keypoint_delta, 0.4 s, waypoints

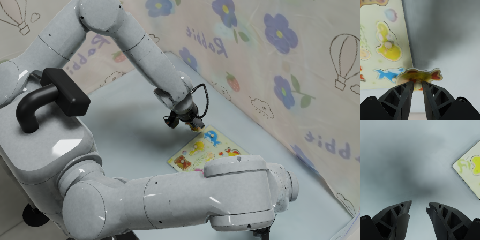R 221 1039 413, -1 100 0, -2 0 100, 27. L 50 1041 797, 28 93 23, -63 0 78, 11. Camera 1112, 0 79 62, 100 0 0

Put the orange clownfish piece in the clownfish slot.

R500500500500500496500500505 L597510441514503478495502491
